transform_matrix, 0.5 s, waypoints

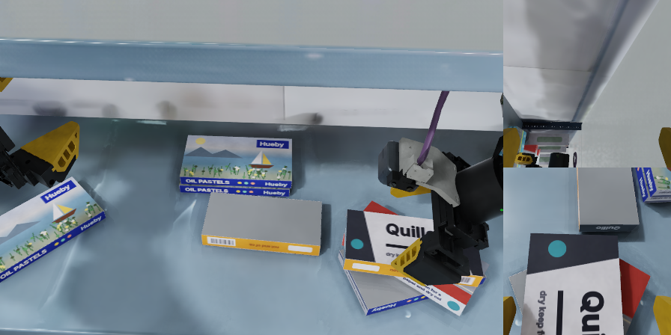R 267 -163 82, 15 63 -76, 99 -11 10, 92. L 306 223 225, 84 -52 13, -3 21 98, 92. Camera -112 -11 558, 70 4 -72, 5 -100 0
right matrix: 0.018 0.989 0.150 0.267 0.770 -0.110 0.629 -0.163 0.638 0.104 -0.763 0.082; gripper: 0.092
left matrix: 0.535 -0.026 0.844 0.306 0.829 0.208 -0.519 0.223 -0.162 0.978 0.133 0.225; gripper: 0.092

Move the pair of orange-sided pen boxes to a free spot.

right matrix: 0.078 0.994 0.079 0.263 0.756 -0.111 0.645 -0.163 0.649 0.009 -0.760 0.057; gripper: 0.093
left matrix: 0.537 -0.026 0.843 0.306 0.828 0.208 -0.520 0.223 -0.162 0.978 0.133 0.225; gripper: 0.093
